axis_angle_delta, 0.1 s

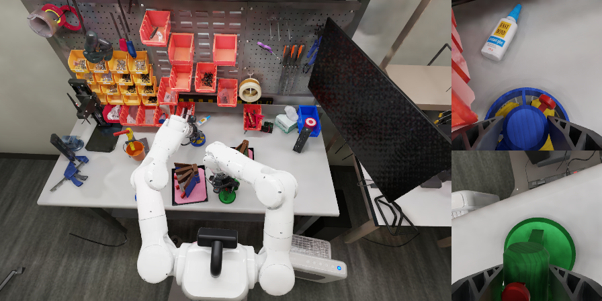R 372 -13 84, -11 -17 -98, 28 94 -20, 34. L 719 189 81, 53 -19 -83, -34 -94 0, 34. Camera -113 -34 1198, 54 3 -84, 7 -100 1

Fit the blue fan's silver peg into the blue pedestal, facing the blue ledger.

right position: 0.0 -0.1 -0.1; rotation: -0.57 0.82 0.06 0.4; gripper: 5.5
left position: -0.7 0.0 0.6; gripper: 0.0
